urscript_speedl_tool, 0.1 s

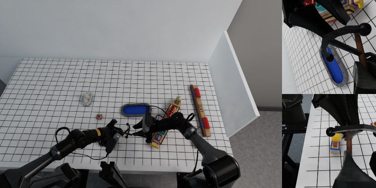R -13 801 300, -86 51 -4, 3 12 99, 32. L -93 810 301, 64 68 36, -43 71 -56, 9. Camera 988, 1 84 54, 100 -2 0

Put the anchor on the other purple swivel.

speedl(in_tool([0.000, -0.001, 0.055, 0.00, 0.00, 0.00]), a=5) # right
rq_move(175) # right
speedl(in_tool([0.000, 0.000, 0.000, 0.00, 0.00, 0.00]), a=5) # left
rq_move(255) # left
